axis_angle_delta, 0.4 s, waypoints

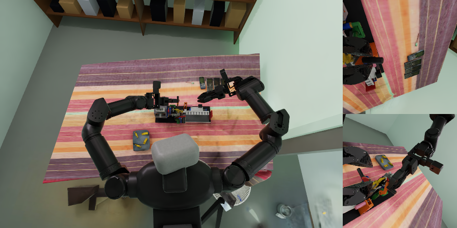R 467 -187 281, -11 88 -45, 79 -19 -58, 31. L 507 -49 184, 26 -73 -64, -36 -68 63, 15. Camera 66 0 1286, 30 0 -96, -5 -100 -2

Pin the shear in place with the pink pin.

right position: 3.8 -1.3 -12.6; rotation: -0.49 -0.69 0.54 27.0; gripper: 3.2
left position: 0.0 0.0 0.0; gripper: 0.0
